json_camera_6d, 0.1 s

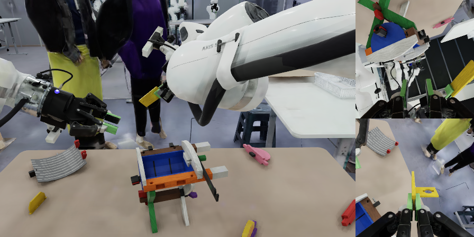R -46 -70 705, -55 28 79, 40 -74 54, 6. L -160 15 664, 90 35 25, 5 -66 75, 32. Camera 567, -2 -90 -44
{"right": {"position": [-0.046, -0.070, 0.705], "rotation": [-0.738, -0.606, -0.296, 0.396, -0.745, 0.537], "gripper": 0.006}, "left": {"position": [-0.160, 0.015, 0.664], "rotation": [-0.431, 0.662, 0.613, 0.050, -0.661, 0.749], "gripper": 0.032}}

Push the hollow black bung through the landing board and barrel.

{"right": {"position": [-0.046, -0.070, 0.705], "rotation": [-0.738, -0.607, -0.296, 0.397, -0.744, 0.537], "gripper": 0.000}, "left": {"position": [-0.167, 0.041, 0.658], "rotation": [-0.391, 0.720, 0.574, -0.020, -0.630, 0.777], "gripper": 0.030}}
